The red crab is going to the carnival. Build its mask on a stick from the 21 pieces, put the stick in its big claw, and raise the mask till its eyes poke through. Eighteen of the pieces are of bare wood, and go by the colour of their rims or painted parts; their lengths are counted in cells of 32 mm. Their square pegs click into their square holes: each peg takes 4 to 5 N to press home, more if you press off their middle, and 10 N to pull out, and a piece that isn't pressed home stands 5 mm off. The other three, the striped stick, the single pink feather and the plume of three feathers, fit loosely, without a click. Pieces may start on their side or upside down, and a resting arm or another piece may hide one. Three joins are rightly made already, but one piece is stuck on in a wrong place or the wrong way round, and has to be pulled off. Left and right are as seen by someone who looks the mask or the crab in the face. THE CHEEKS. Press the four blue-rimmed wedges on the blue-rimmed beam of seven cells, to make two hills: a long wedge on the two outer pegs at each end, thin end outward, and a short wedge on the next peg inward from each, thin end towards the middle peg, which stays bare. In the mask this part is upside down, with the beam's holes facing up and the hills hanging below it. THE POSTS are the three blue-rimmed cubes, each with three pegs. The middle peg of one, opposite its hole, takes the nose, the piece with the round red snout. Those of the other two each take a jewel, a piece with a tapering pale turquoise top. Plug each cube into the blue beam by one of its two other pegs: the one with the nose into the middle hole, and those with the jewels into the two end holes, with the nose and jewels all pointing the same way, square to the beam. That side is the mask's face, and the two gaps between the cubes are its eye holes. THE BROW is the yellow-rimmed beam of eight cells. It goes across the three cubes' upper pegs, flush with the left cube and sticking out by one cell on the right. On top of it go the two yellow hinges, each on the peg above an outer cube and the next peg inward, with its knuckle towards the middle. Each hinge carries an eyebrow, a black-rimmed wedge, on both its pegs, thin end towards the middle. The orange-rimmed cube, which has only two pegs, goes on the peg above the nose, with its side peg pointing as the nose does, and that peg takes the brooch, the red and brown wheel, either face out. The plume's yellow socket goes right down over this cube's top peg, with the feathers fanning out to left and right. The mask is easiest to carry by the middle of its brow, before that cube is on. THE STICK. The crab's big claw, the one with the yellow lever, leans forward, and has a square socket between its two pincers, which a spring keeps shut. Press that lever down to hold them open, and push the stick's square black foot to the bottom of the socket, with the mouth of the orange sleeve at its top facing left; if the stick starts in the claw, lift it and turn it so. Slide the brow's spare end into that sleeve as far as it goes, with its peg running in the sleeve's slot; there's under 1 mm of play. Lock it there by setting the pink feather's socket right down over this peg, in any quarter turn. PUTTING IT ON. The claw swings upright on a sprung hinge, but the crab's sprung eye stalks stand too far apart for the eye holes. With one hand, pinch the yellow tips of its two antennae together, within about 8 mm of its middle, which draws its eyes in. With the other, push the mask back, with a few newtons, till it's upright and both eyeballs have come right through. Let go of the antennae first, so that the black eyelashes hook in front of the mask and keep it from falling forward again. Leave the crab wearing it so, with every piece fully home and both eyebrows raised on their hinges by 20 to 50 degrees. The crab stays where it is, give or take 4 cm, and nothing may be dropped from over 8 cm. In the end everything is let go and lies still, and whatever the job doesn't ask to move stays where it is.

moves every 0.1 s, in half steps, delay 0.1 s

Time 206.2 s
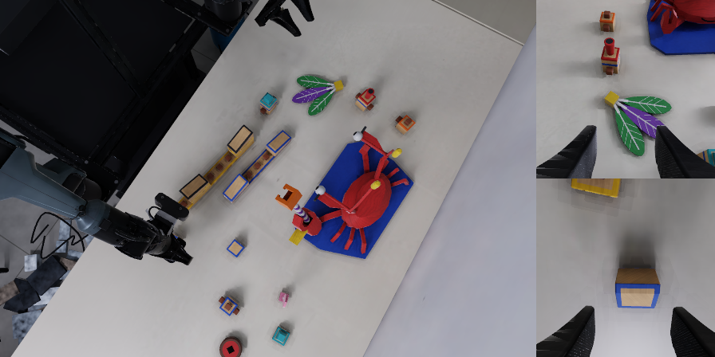C578 R443726261500600500585500448050 L523688377560564452437501422042

hold
hold
hold
hold
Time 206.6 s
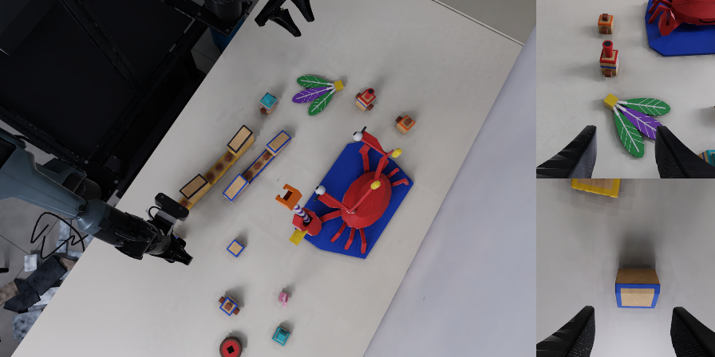C578 R443726261500600500585500448050 L523688377560563451436501423042

hold
hold
hold
R501508502
R502518503500498500500
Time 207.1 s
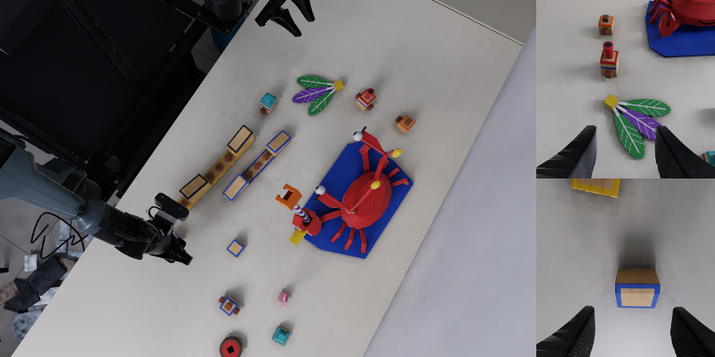C578 R443726261500600500585500448050 L523688377560563451436501423042

R505528504
R505534504
R504532502500498500500
R504524502
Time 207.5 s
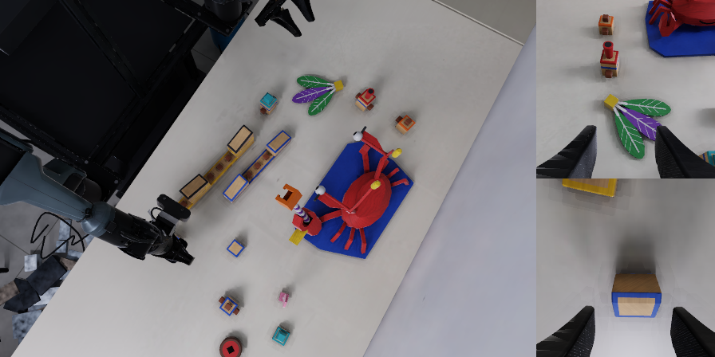C578 R444730260500600500585500447050 L523688377560563451436501423042

R504520502
R502518503
R502520503
R502520503500496500500
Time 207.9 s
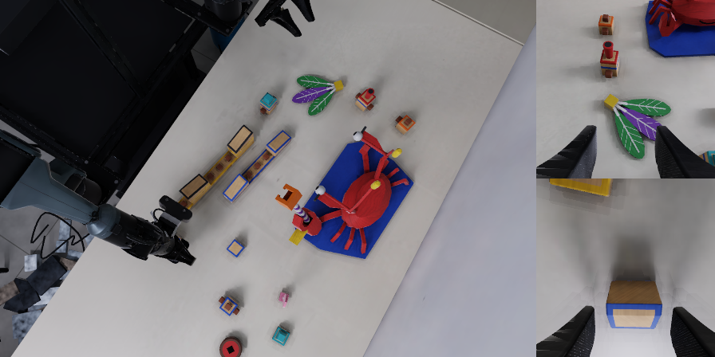C578 R444733260500600500585500447050 L523688377560563451436501423042

R502516503
R501514504
R501510504
R501506504
